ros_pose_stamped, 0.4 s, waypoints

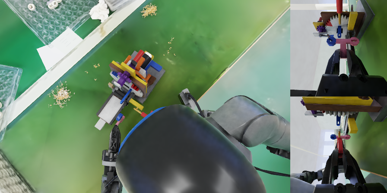R 112 -53 104, 74 67 -3, -2 -2 -100, 8. L 174 54 93, 68 -74 0, 0 0 -100, 13. Camera 91 14 765, 14 -13 -98, -69 -72 0
right_pose: {position: {x: 0.1125, y: -0.0530, z: 0.1039}, orientation: {x: -0.655, y: 0.291, z: -0.285, w: 0.637}}
right_gripper: {position: 0.0078}
left_pose: {position: {x: 0.1736, y: 0.0544, z: 0.0931}, orientation: {x: -0.257, y: 0.658, z: -0.660, w: 0.255}}
left_gripper: {position: 0.0133}

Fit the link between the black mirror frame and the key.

right_pose: {position: {x: 0.1127, y: -0.0531, z: 0.1040}, orientation: {x: -0.655, y: 0.291, z: -0.285, w: 0.636}}
right_gripper: {position: 0.0000}
left_pose: {position: {x: 0.1698, y: 0.0507, z: 0.0924}, orientation: {x: -0.256, y: 0.658, z: -0.662, w: 0.251}}
left_gripper: {position: 0.0000}
